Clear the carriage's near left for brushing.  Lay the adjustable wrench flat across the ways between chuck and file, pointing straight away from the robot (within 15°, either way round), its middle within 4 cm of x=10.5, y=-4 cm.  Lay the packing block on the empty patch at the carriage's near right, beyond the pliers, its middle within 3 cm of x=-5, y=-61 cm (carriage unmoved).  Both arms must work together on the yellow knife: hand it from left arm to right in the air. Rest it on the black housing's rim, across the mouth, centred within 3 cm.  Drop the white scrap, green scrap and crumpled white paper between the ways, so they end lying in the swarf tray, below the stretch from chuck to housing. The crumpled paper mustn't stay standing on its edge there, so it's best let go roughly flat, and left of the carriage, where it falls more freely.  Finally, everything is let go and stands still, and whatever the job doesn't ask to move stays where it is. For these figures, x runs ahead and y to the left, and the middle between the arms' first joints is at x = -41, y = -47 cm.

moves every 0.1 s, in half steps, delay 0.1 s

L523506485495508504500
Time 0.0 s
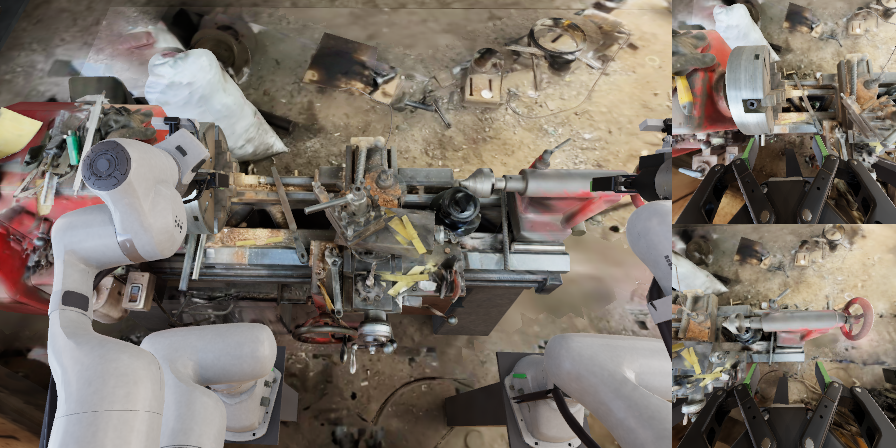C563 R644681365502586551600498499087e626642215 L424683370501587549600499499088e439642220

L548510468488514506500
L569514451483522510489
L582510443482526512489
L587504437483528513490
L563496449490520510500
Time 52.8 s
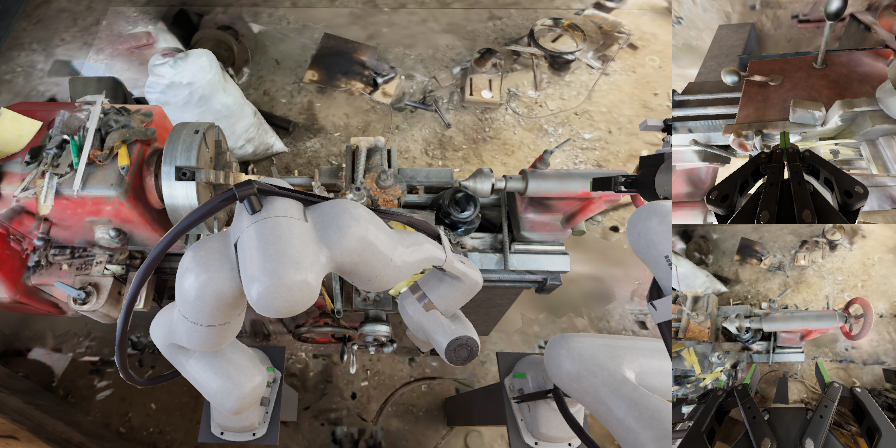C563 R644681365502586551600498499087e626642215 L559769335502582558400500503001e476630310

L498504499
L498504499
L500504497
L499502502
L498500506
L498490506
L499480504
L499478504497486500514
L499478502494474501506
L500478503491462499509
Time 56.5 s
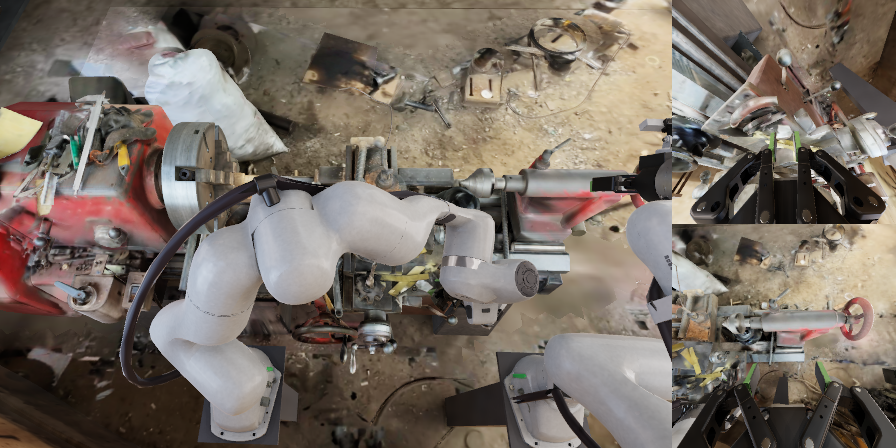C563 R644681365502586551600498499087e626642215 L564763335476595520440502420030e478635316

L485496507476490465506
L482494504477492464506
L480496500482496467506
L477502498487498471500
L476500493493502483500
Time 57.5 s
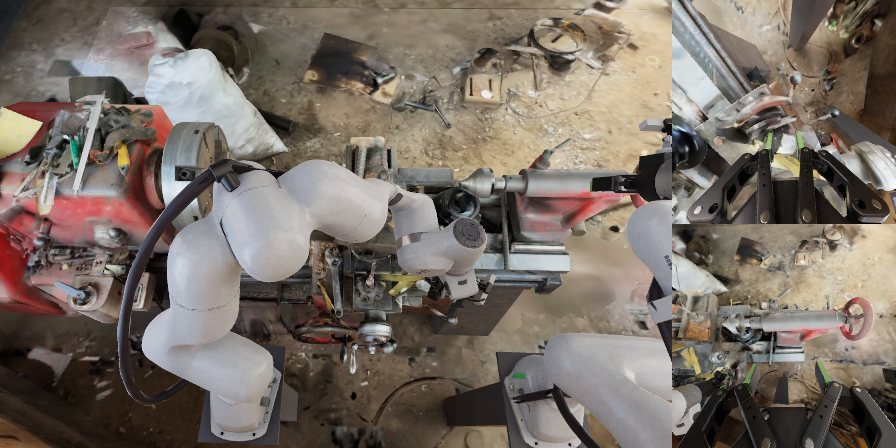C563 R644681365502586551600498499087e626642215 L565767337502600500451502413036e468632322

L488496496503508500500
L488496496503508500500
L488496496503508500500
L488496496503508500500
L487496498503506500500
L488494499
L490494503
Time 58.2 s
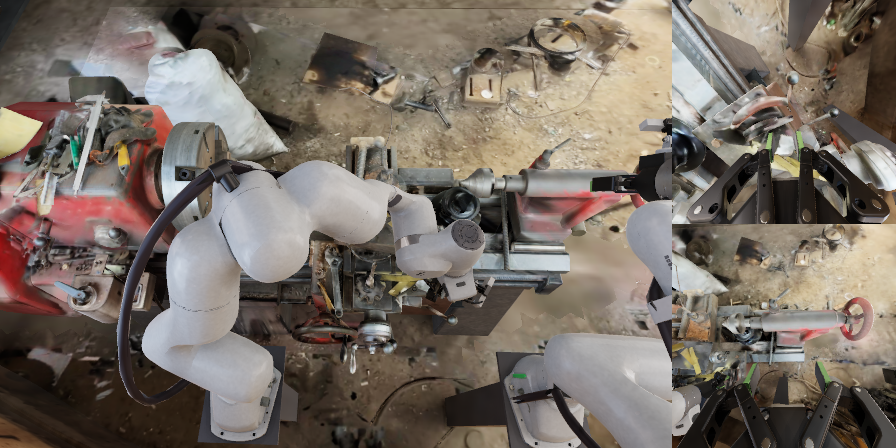C563 R644681365502586551600498499087e626642215 L564767336503600501449502414036e468632321

L493494503
L498498503
hold
hold
L504502498
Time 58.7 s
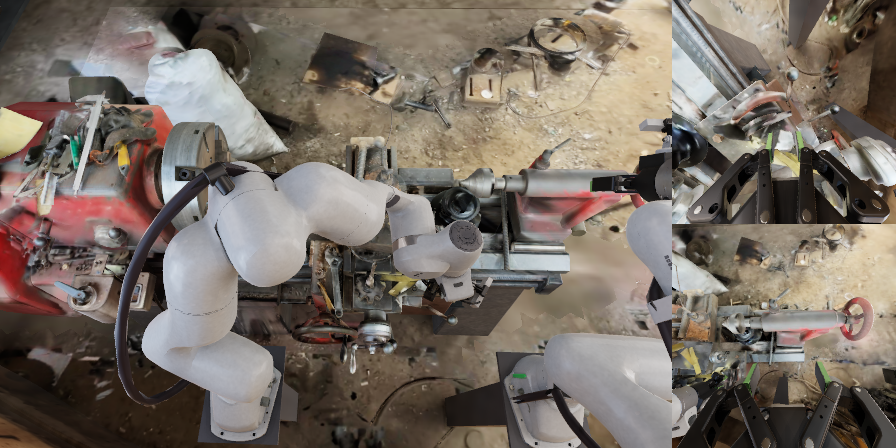C563 R644681365502586551600498499087e626642215 L562766337503600502448503415036e467631320

L504502498
L504502498
L504502498
L504502498
L504502498
L504502498
L503508500500496500500
L500514503500490500500
L500514503500490500500
L500520500500488500500
L501522498500488500500
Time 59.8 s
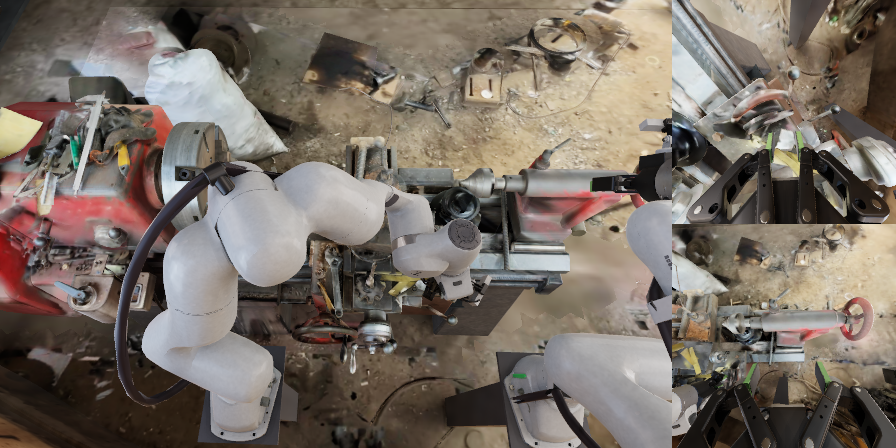C563 R644681365502586551600498499087e626642215 L562767338503600502450503414036e467631320

L501524496500490500500
L502526494500492500500
L503522495500492500500
L505518496500494500500
L504514498
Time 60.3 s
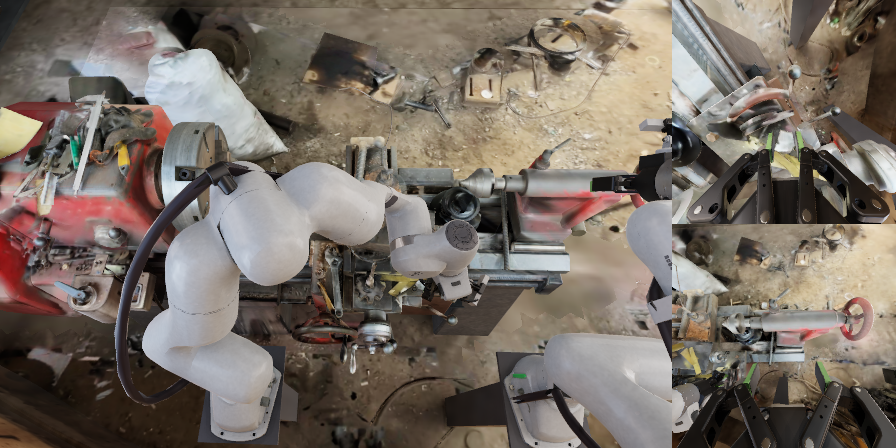C563 R644681365502586551600498499087e626642215 L561769338503600501452502412036e468631320

L506510499
L506510499
L506510499
L506510499
L504508501
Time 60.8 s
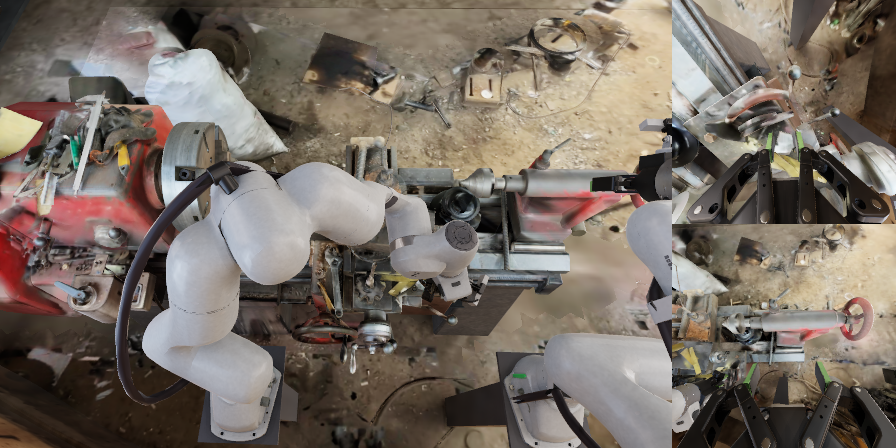C563 R644681365502586551600498499087e626642215 L561770337503600501453502412036e468632321

L503504502
L505502503
L504498505
L504498505
L503498502
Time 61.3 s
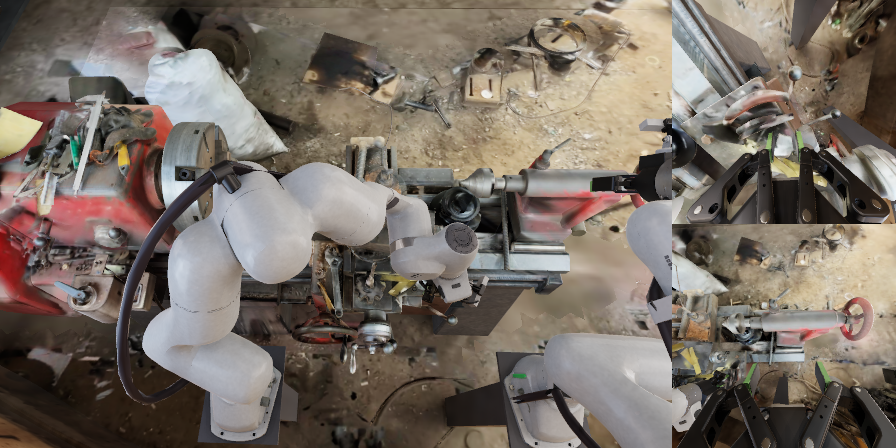C563 R644681365502586551600498499087e626642215 L562770337503600502454503411036e469632321

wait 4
L496500502
L493500503
L492500504
L490500503500500503500
L492502501
L492504501
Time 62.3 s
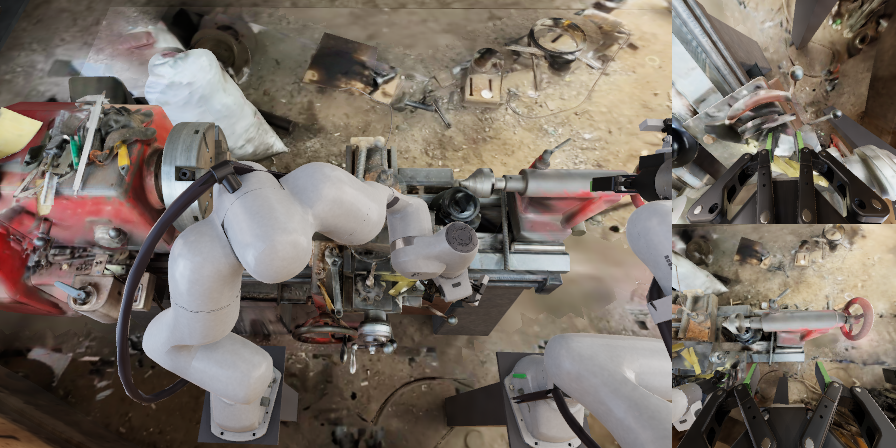C563 R644681365502586551600498499087e626642215 L562771338503600502454503411036e469632321

L493504500
L493506500
L494508498
L494510498
L494510498
L494510498
L494510498
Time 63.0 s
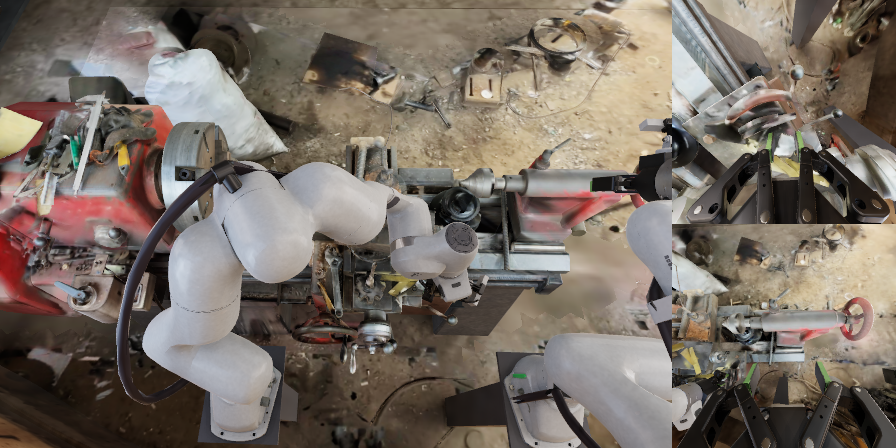C563 R644681365502586551600498499087e626642215 L562771338503600502454503411037e469633321

L494510498
L494510498
L494510498
L494510498
L494510498
L494510498
L494510498
L494510498
L494510498
L494510498
L497506498
L499504494
L503502492
L506498492
L506498492
L503498495
L500502497
L498504499
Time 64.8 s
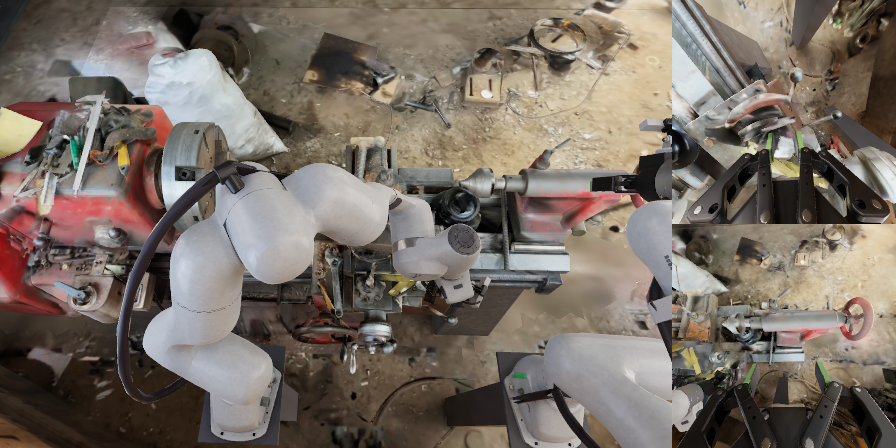C563 R644681365502586551600498499087e626642215 L563771337502600502453503412037e470633321

L498506499
L498508499
L498508499
L498508499
L498508499
L498508499
L498508499
L497508498
L497508498
L497508498
L497508498
L497508498
L497508498
L497508498
L497508498
L498508499504500498500
L497508500508500496500
L496508499505500496500
L500500500500500500500
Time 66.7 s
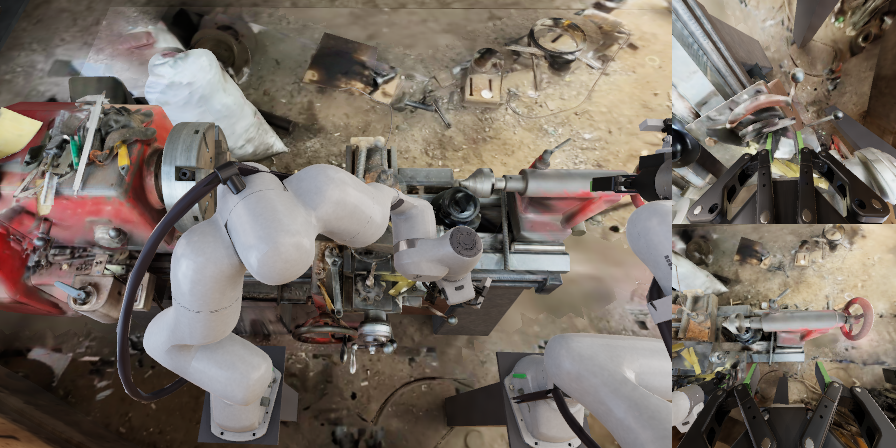C563 R644681365502586551600498499087e626642215 L563771337502600504454505411037e470633321

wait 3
L494498501
L490494500496500499500
L484494501493500500500
L480494500488500499500
L480494500488500499500
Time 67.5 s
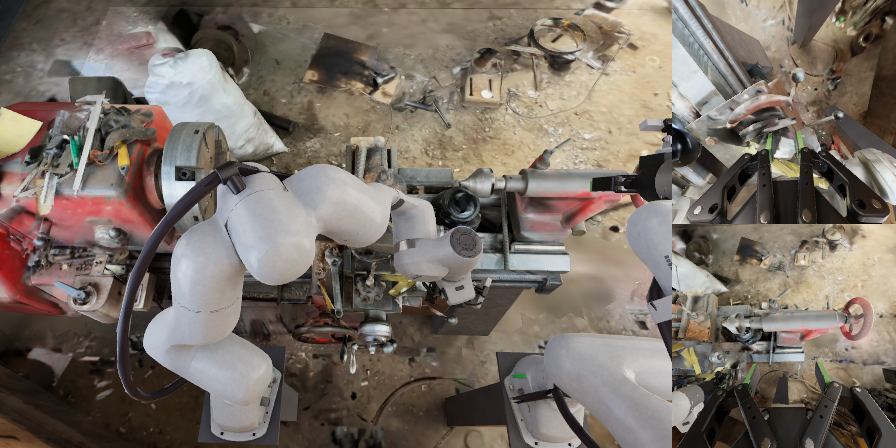C563 R644681365502586551600498499087e626642215 L563771337502600504454504411037e470633321

L482494497490502500500
L485494494493504500500
L488494489494504501500
L488496489494504501500
L488498489494504501500
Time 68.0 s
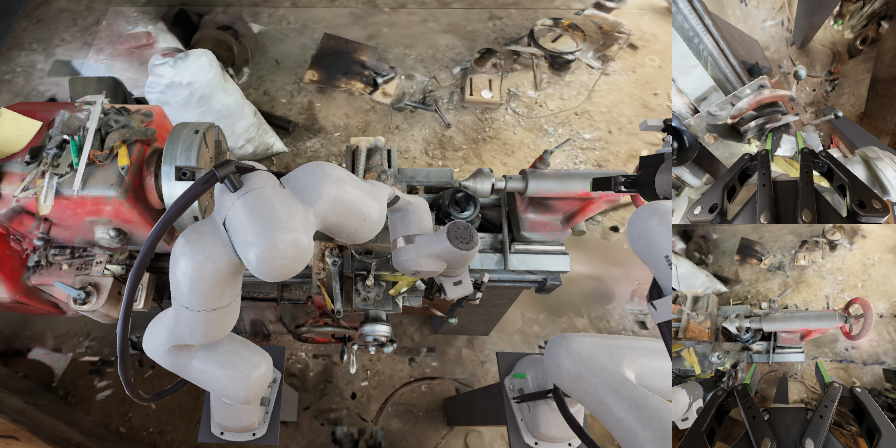C563 R644681365502586551600498499087e626642215 L562771339502600502455502411037e469633322

L488498489
L491500491
L491502491
L493504493
L493504493
L493504493
L493504493
L493504493
L493504493
L493504493
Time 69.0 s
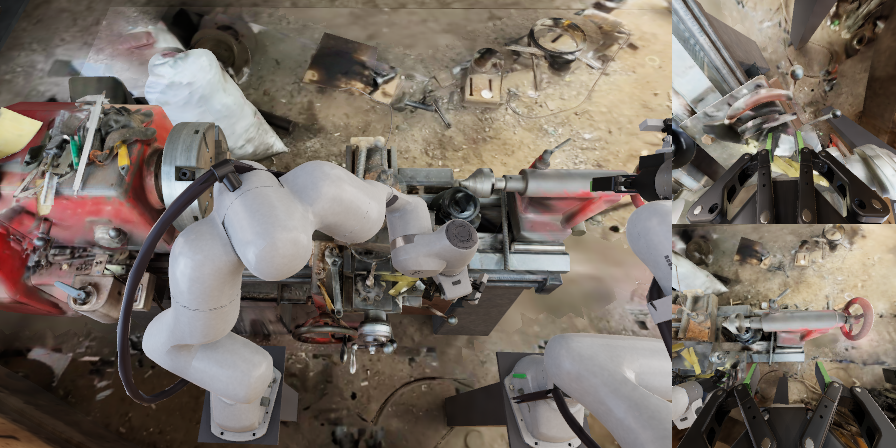C563 R644681365502586551600498499087e626642215 L562771338502600500454501411037e469633322

L493504493
L493504493
L493504495
L493504495
L493504495
L493504495
L493504495
L493504495
L493504495
L495504497
L493504495
L493504495500500500492
L495504497500500500492
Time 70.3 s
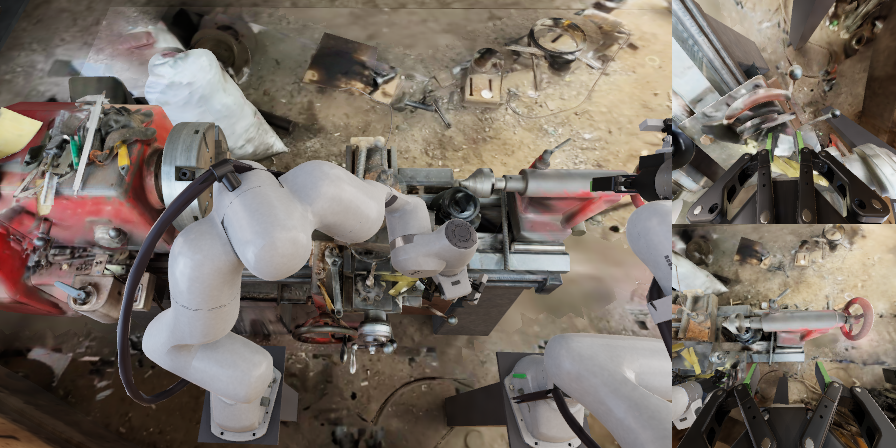C563 R644681365502586551600498499087e626642215 L561771338502600500454501411036e468633323

L493504495500500500493
L495500494
L495500494
L495500494
L493500495
L493500495
L493500495
L493500495
L493500495500500500471
L493500495500500500471
